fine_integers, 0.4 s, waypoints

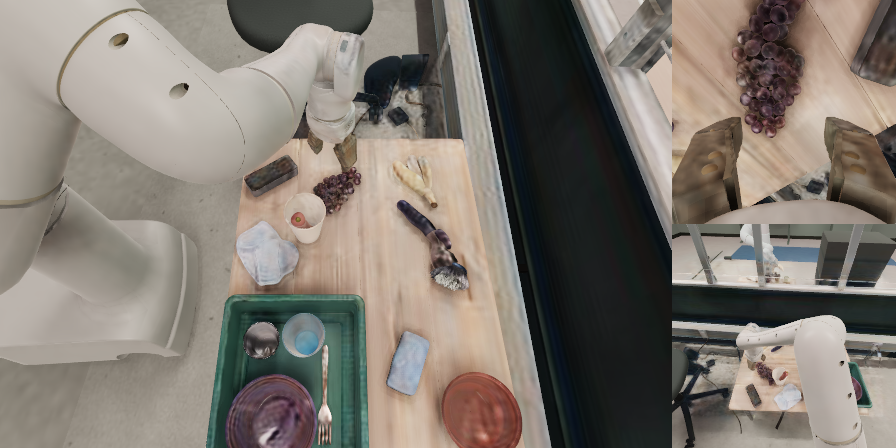R 567 156 113, 0 0 -100, -74 67 0, 104. Camera 535 -361 792, 4 45 -89, 100 -7 1
56724,15621,11304,-12741,28665,11,10397

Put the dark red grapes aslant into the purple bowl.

59367,14928,8903,-13130,28535,-116,10496
